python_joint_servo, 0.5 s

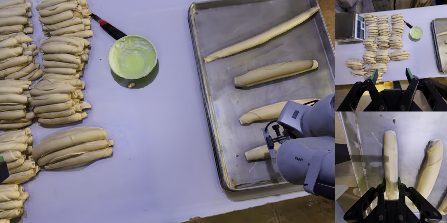R joints -1 -2 -8 -166 -3 164 -101, 342 -357 46, 0 0 -100, 100 8 0, 40. L joints 4 -62 5 -159 0 126 10, 354 351 404, 50 -1 -87, -3 -100 -1, 88. Camera 199 29 1014, 30 -5 -95, -18 -98 0
right.servo_j([-0.012, -0.037, -0.145, -2.891, -0.047, 2.856, -1.757])
right.gripper.move(0.040)
left.servo_j([0.078, -1.090, 0.089, -2.781, 0.005, 2.196, 0.182])
left.gripper.move(0.088)

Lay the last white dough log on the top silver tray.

right.servo_j([-0.006, -0.040, -0.148, -2.900, -0.045, 2.863, -1.757])
right.gripper.move(0.039)
